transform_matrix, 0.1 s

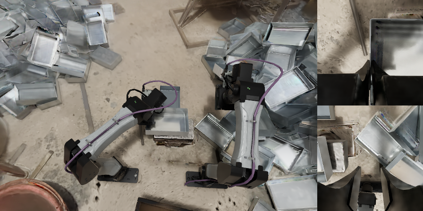R 257 -241 282, 48 0 -87, 0 -100 -1, 34. L 219 88 182, 47 6 -88, 4 -100 -5, 2. Camera -142 5 919, 52 3 -85, 6 -100 0
right matrix: 0.875 -0.002 0.484 0.257 -0.004 -1.000 0.005 -0.241 0.484 -0.006 -0.875 0.282; gripper: 0.034
left matrix: 0.882 0.038 0.469 0.219 0.008 -0.998 0.064 0.088 0.470 -0.053 -0.881 0.182; gripper: 0.002

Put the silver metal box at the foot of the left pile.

right matrix: 0.875 -0.001 0.484 0.257 -0.004 -1.000 0.005 -0.241 0.484 -0.006 -0.875 0.282; gripper: 0.035
left matrix: 0.871 0.038 0.490 0.227 0.029 -0.999 0.027 0.079 0.491 -0.010 -0.871 0.192; gripper: 0.000
